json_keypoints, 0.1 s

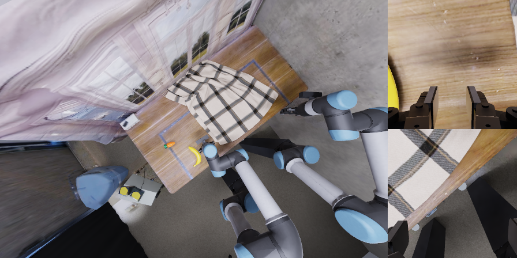R 328 -251 325, -1 0 -100, -67 -74 1, 85. L 460 259 98, 0 0 -100, -12 -99 0, 26. Camera 575 279 1095, 5 -3 -100, -62 -78 0
{"right": {"points": [330.0, -250.7, 444.5, 363.6, -212.3, 323.9, 293.2, -290.2, 325.2]}, "left": {"points": [460.0, 259.3, 217.8, 457.3, 236.1, 97.9, 462.7, 281.7, 97.7]}}

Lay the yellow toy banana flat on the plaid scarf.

{"right": {"points": [329.9, -250.7, 444.5, 363.5, -212.3, 323.8, 293.2, -290.2, 325.1]}, "left": {"points": [446.1, 313.6, 202.8, 440.6, 270.1, 82.9, 451.6, 356.4, 82.6]}}
